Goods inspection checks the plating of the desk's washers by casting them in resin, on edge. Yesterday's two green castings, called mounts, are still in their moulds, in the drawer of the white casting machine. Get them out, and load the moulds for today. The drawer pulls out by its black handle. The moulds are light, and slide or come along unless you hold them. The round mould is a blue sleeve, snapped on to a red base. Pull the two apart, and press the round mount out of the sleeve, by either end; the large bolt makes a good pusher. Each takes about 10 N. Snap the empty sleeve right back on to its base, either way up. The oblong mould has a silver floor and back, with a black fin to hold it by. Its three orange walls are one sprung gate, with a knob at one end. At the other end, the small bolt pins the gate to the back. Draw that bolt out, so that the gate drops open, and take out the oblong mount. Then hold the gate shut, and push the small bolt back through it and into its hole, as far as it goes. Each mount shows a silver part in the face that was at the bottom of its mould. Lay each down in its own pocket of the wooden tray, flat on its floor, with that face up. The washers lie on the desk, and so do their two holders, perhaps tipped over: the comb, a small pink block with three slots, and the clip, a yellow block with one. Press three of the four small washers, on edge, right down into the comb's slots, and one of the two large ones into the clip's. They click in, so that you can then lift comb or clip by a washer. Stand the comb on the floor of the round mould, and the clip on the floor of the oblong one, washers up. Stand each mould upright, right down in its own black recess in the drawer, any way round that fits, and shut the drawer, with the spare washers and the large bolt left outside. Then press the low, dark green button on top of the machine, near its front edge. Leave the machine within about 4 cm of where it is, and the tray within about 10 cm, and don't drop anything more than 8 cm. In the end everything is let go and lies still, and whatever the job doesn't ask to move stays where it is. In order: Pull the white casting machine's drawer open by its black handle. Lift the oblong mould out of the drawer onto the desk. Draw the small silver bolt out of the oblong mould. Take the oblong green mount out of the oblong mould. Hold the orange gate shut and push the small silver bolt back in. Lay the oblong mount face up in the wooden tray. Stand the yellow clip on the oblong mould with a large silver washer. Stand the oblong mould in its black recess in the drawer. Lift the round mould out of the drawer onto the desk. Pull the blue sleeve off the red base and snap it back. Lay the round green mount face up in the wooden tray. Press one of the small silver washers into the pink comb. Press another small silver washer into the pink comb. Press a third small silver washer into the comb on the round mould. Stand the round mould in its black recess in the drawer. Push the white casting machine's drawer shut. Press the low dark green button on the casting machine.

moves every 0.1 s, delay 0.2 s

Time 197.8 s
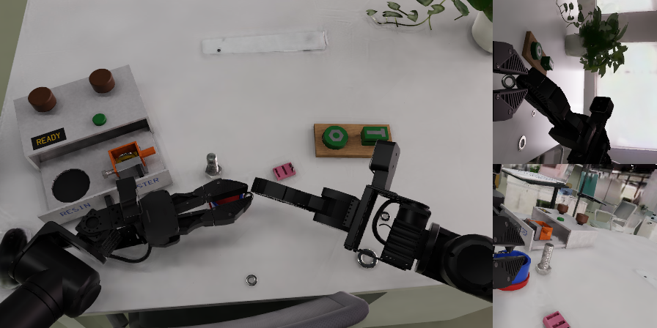C563 R503673330419536546548586516014e624625252 L499673326594509533534500406018e405640237

R497504498
R498503498500500500486
R499502498500501500486
R500502498500500500492
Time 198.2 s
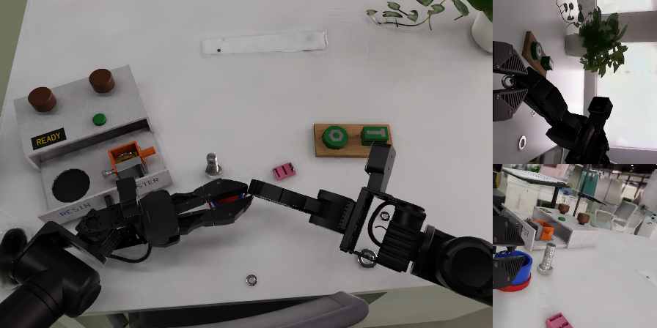C563 R502674330419536546548586516011e623625252 L499673326594509533534500406018e405640237

R499501498
R499501498
R499501498
R499501498
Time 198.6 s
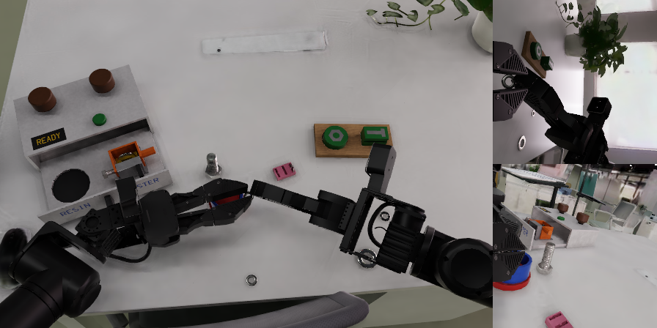C563 R502674330419536547548586516001e623626252 L499673326594509533534500406018e405640237

R499501498
R499501498
R499501498
R499501498
R499501498
R499501498
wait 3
L500500500501500500518
L500500500501500500518
L500500500500500500515
R500498503 L501498500500500499506
R501498504 L501499500
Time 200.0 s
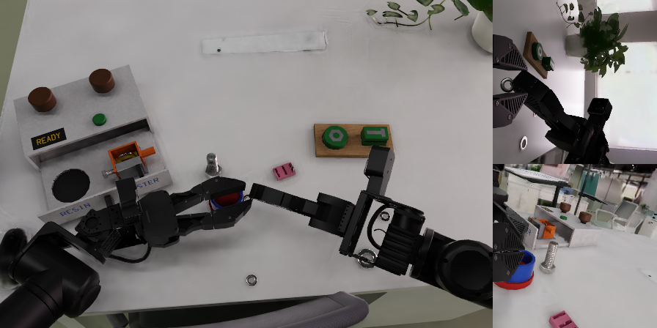C563 R502675328419536546548586516001e623626252 L499674326594509534534500406032e405640237

R502498504
R502498504
R502498504
R502498504 L494503497
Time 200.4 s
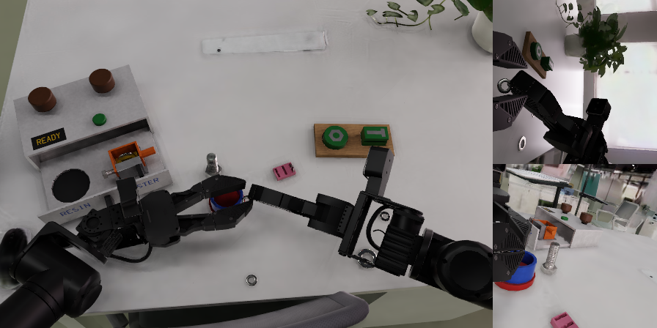C563 R501675328419536545547586516001e623626252 L499673326594509534534500406035e406640237

R502498504 L488507495
R506500506501500493500 L483511494
R510503507502499485500 L483511495
R510500507504498483500 L489501484499505507500
R510500506504497483500 L495490473499510513500
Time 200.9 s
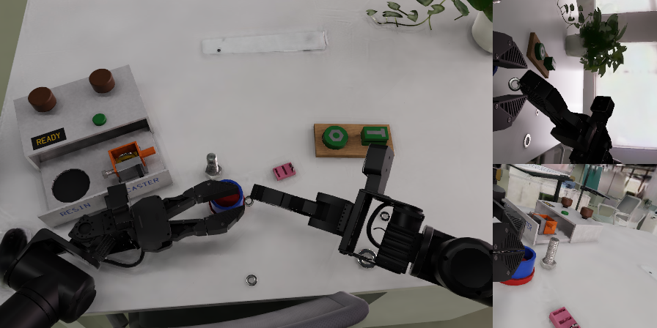C563 R503676329421542545554583516001e623625253 L495676324594508533534500406035e404639235

R510501505504497483500 L498486468500512514500
R510500507504497483500 L500492464499512514500
R509500506504497483500 L500499462498512514500
R508499506504497483500 L500500463499513514500
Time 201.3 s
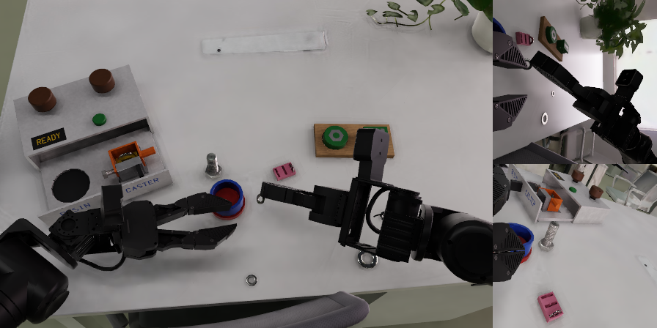C563 R508678331433559545572565523001e622622257 L493675314594525521521502402035e395631233

R508500505504497483500 L500509467499513514500
R507500506504497483500 L499514473499512513500
R503499505503499490500e492502508 L500510485499507508500
R502499505502499493500e493503506 L499510491500505506500
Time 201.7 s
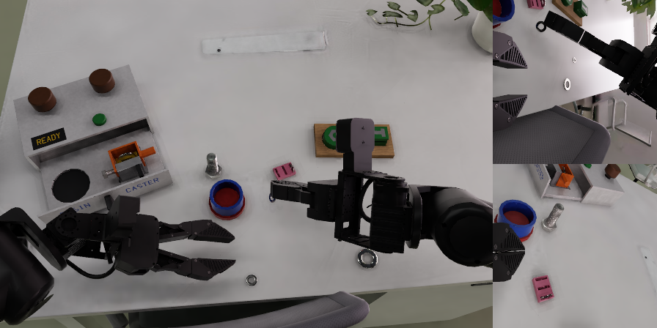C563 R512680332448572546586543528001e620620262 L492677300589544504503502400035e390623233

R506502503501499491500 L498515490500506507500
R505500504502499492500 L500515490499506507500
R503500504502499494500 L501512493499505506500
R503501503501500495500 L501507495500503504500
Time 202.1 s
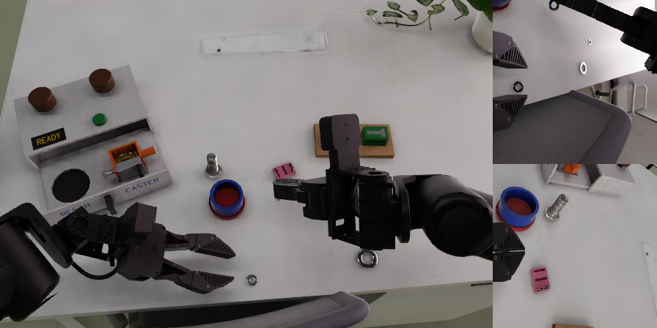C563 R514680333457577547590531531001e616620266 L492683295584554496495501400035e390622234

R505501504501499492500 L500503497
R506502504502498489500
R505501505502498489500
R505501504502499490500
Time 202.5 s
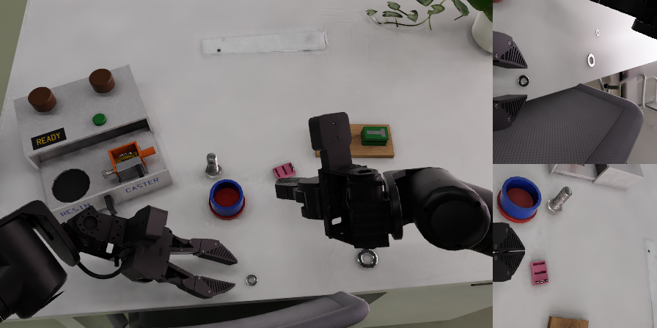C563 R516681334465581548592520533001e614619269 L492686294582557493491501400035e391623236

R506500505502499490500
R505501504502498490500
R504500504502499492499
R501500502501500497500
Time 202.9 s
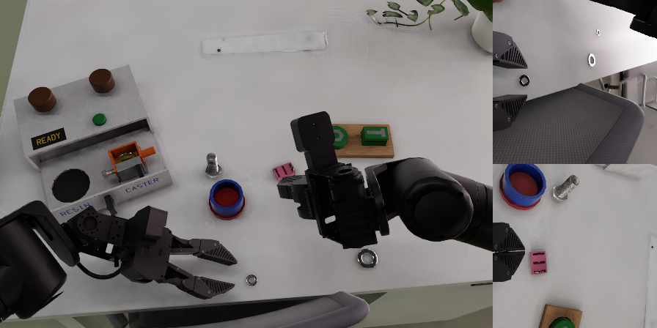C563 R518681335477584550593505536001e610619272 L492686294582557493491501400035e391623236

hold
hold
hold
hold
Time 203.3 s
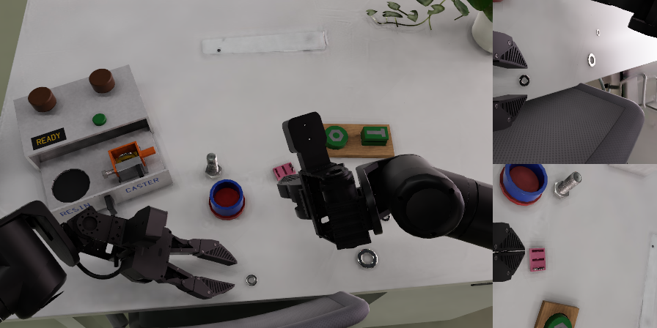C563 R519681336480584551593500536001e608619274 L492686294581558493491501400035e391623236

hold
R496503514 L512509500
R492506526 L523517499
R493503521 L520513497
R494502517 L511509498
R493504518 L508507500
R494503519 L509506498
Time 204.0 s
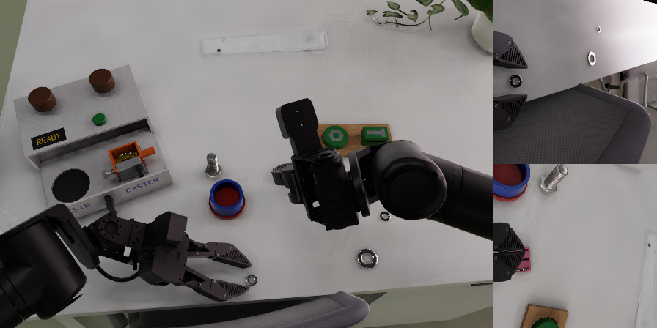C563 R516683343480584551593500536001e604619277 L498690294581558493491501400035e394626238

R495502514500499499500 L507505498
R497503507 L505504499
R499504502 L504504499
R500505500 L502503499499500500466
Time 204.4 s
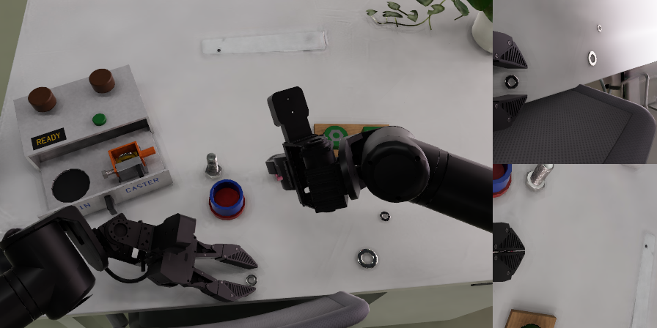C563 R514685349480584550593500537001e599618280 L501692293581558493491501400035e396628239

R500504499 L501502499499500500466
R499503499 L500501500499500500476
L500501500499500500483
L500501500500500500483
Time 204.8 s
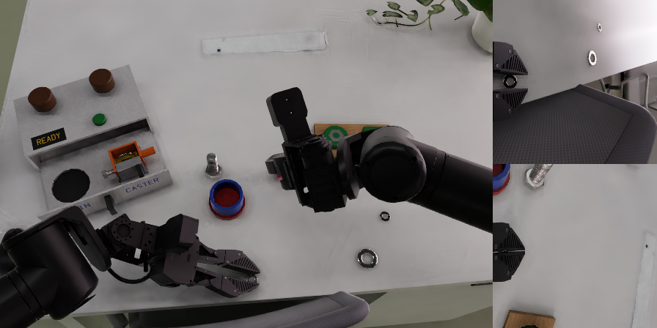C563 R514686349480584551593500537001e599618280 L502692293581558493491501400018e396628239

L500501500500500500483
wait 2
R500502499
R500503500
R500504499
R501505499
R501506499
R501507499
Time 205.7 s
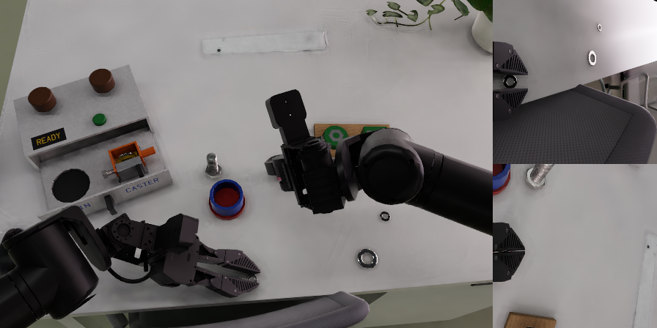C563 R514687349480584551593500537001e599619280 L502692293582557493491501400018e396628239

R501507499
R500505499
R501505498
R501505497
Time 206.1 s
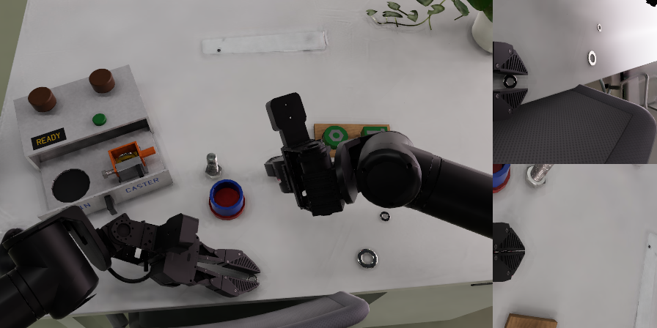C563 R514689350480584551593500537001e599620279 L502692293582557493491501400018e396628239

R501505497
R501505497
R502505497
R502505497
R502505497
R501505497
R501505497
R502505497
R502505497
R502505497
R502505497
R502503497 L500494499
R501501497 L500487499
R501501497499500500514 L500481513501495493490
R501501498499500500508 L500478528502491487490
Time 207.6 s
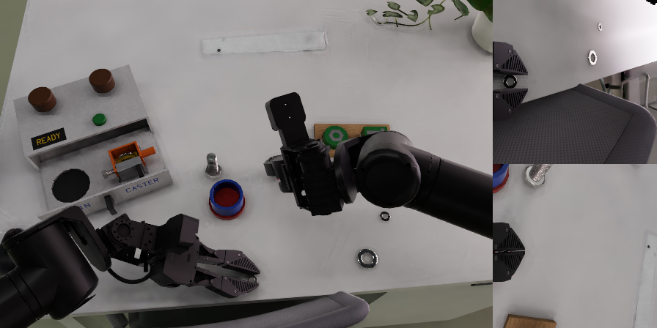C563 R513689350480583551593500537001e598620279 L502692293581558492491500400018e396628239

R501501498499500500506 L497484533501488486490
L498484534502488485490
L499483533502488485490
L498483533502488486490
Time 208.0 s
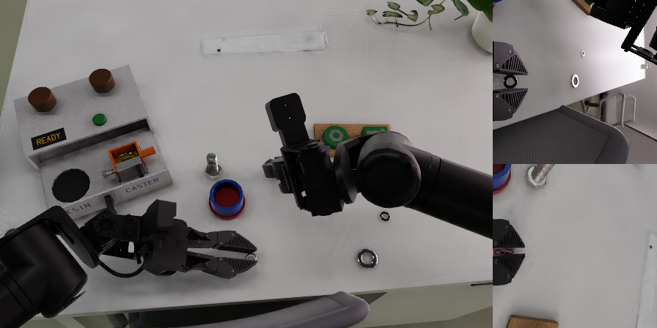C563 R513689349480584550593500537008e598620279 L501685303590544505504502400018e396630237

R501489500 L498482533502488486490
R501478500 L498482533502488485490
R498477499500501507500 L498482533502488485490
R497485494499502515500 L498483533502488485490
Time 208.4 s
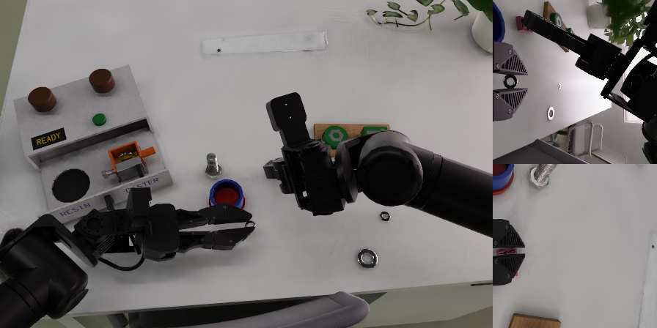C563 R514687348480585549593500537008e600619279 L500679316595524521521502402018e400635237

R500493489497503517500 L498489520501493491490
R500494487497503517500 L499495507500498497490
R499492489497503518500 L499494503
R500494488497502518500 L500494503
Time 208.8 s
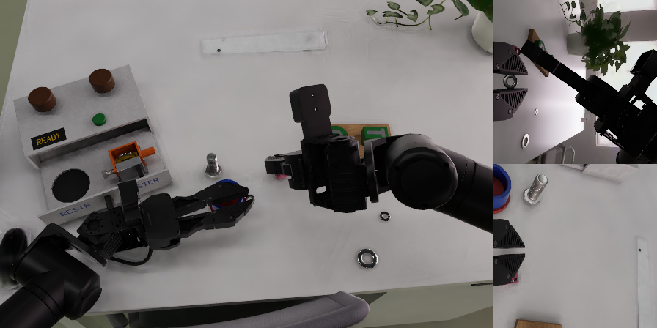C563 R512681346465580548592520534008e607619274 L499675325594510533533500406018e405640237

R500494489497503517500 L500495502
R500494488497503517500e517508476 L500494502
R498493488497502517506e516507476 L500494502
R500494488497503517506 L500494502
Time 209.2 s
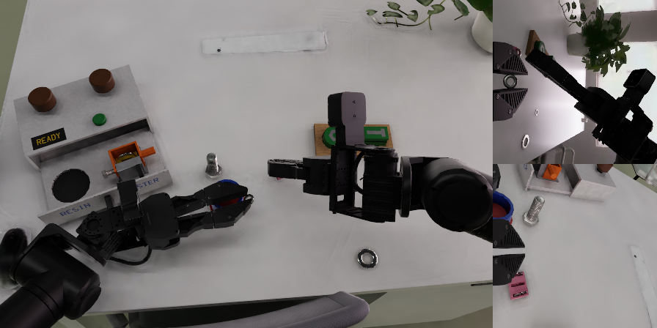C563 R511678342446570546584545529008e616620266 L499675325594510533533499406018e405640237

R500493488497503517505 L500494502
R500495487496503517500 L500494502
R500498492497502510500 L500494502
R500499493498501508500 L501495502
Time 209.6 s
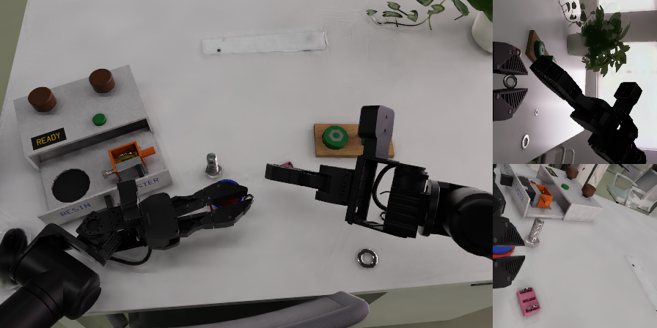C563 R510674337431557546571567524013e622622257 L499675325594510533534499406018e405640237

R498494494499501511500 L501497501
R501497493498502510500 L500498500
R500499495498501506500
R499498495499501505500
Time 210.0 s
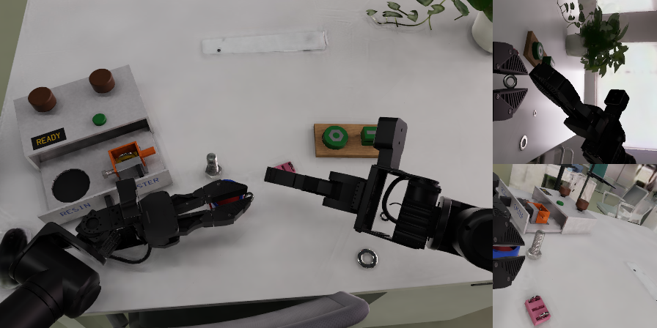C563 R510672335424547546560577520014e625622253 L499674326594509533534500406018e405640237

R499496496499501507500
R500497494498501509500
R500496495498502509500
R501499497499502505500
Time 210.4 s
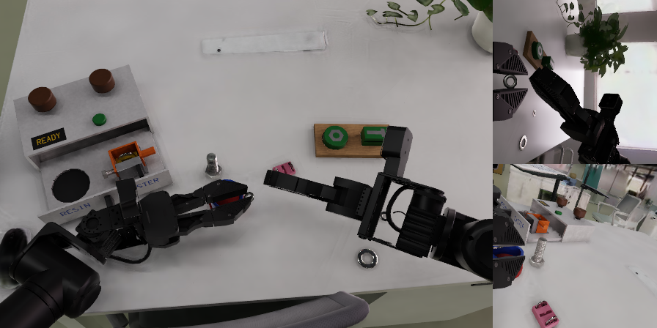C563 R509671333420540545552583518014e626623251 L499674326594509533534500406018e405640237

R500500498
hold
hold
hold
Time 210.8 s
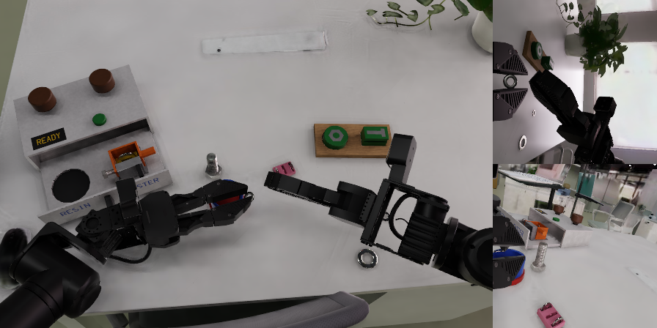C563 R509671332419536546547587516014e626623249 L499674326594509533534500406018e405640237

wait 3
R494503498
R490506496
R488508494
R492506496
R494505498
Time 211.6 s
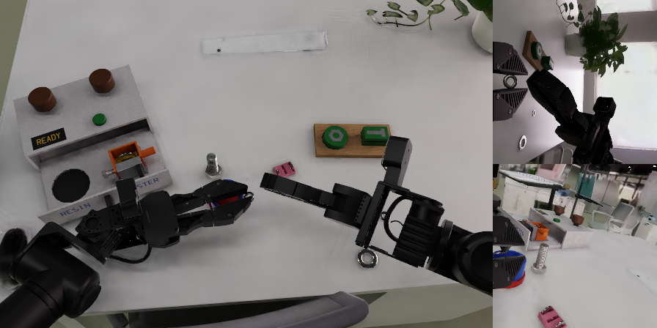C563 R507671331419535547547587517014e625625249 L499674326594509533534500406018e405640237

R494505498
R494506498
R494506498
R495506498
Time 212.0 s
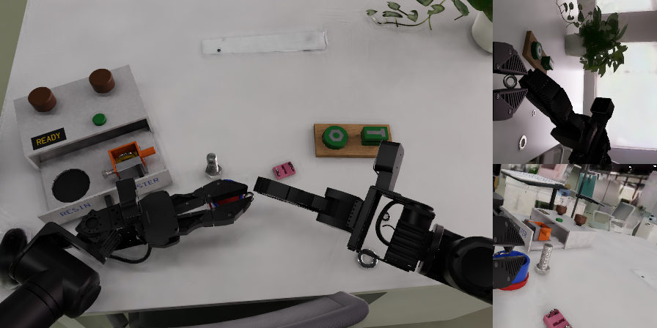C563 R504673330419535547547587517014e624627249 L499674326594509533534500406018e405640237

R496504498
R497504499
R497503499
R498503499499500499486
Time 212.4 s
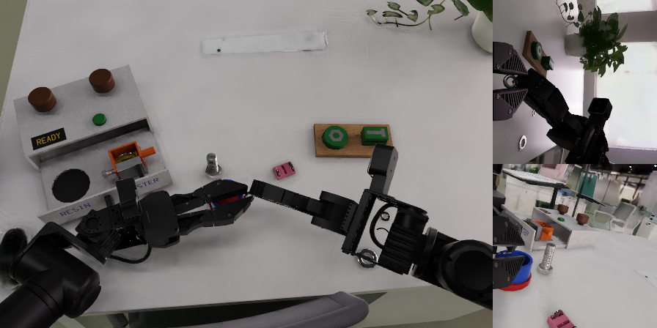C563 R503674329419535547547587516014e623628249 L499674326594509533534500406018e405640237

R499502499499499499486
R499500499500499500492
hold
hold
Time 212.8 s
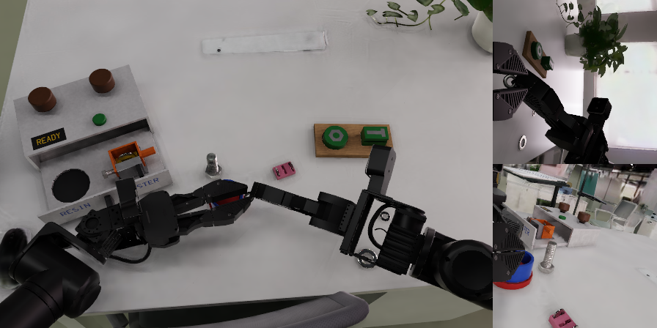C563 R502675329419536546548586516001e622628249 L499674326594509533534500406018e405640237

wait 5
L501500500500500500519
L500500500500500500519
L500500500500500500516
L501500500500500500507
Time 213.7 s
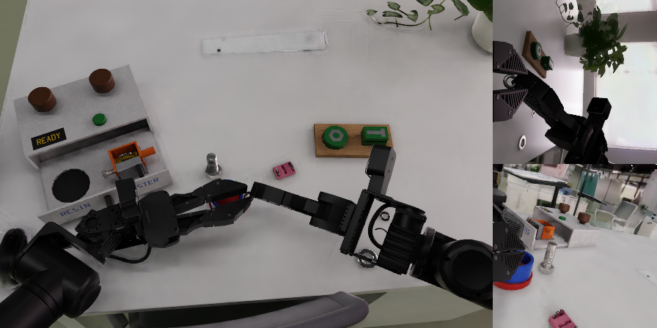C563 R502675329419536546548586516001e622628249 L499674326594509533534500406024e405640237

hold
hold
hold
hold
